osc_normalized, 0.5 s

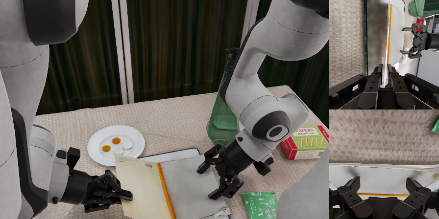R 335 -148 20, -2 67 -74, -100 -5 -1, 85. L 292 79 77, 0 -84 -54, 6 -54 84, 10. Camera -184 72 726, 77 -15 -62, -20 -98 0

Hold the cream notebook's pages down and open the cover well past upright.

[0.000, 0.000, 0.000, 0.000, 0.000, 0.000, -1.00, 0.000, -0.003, 0.002, -0.005, 0.003, 0.007, 0.44]
